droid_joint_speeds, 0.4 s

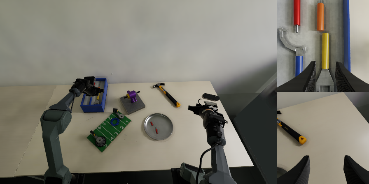R joints -20 60 -45 0 31 1, 288 -420 265, 71 -28 -65, -37 -93 -1, 47. L joints -8 125 -103 2 50 -8, 523 231 131, 40 -3 -92, -3 -100 2, 26. Camera -111 -55 895, 64 -2 -77, -4 -100 0

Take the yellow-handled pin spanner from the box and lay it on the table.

[0.00, 0.00, 0.00, 0.00, 0.00, 0.00, 0.53, 0.00, 0.36, -0.45, -0.02, 0.40, 0.01, 0.75]
